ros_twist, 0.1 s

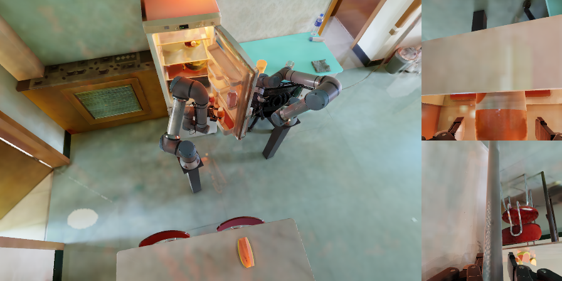R 68 -91 179, -59 64 -50, -74 -67 1, 33. L 253 65 64, -23 -90 -37, 97 -24 0, 88. Camera -668 588 1579, 42 -20 -88, -43 -90 0

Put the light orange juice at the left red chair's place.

right_twist: {linear: {x: 0.000, y: 0.000, z: 0.000}, angular: {x: 0.00, y: 0.00, z: 0.00}}
right_gripper: {position: 0.033}
left_twist: {linear: {x: 0.000, y: 0.000, z: 0.000}, angular: {x: 0.00, y: 0.00, z: 0.00}}
left_gripper: {position: 0.048}
